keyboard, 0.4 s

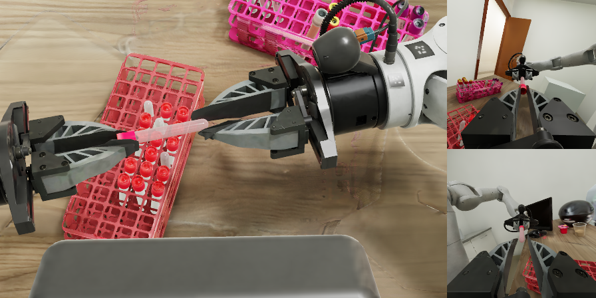R -7 600 321, -97 -1 -23, -22 29 93, 26. L -82 599 303, 97 0 24, 23 -29 -93, 13. Camera 842, 1 90 44, 100 -1 0

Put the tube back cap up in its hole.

R> d17 w4 L> x13
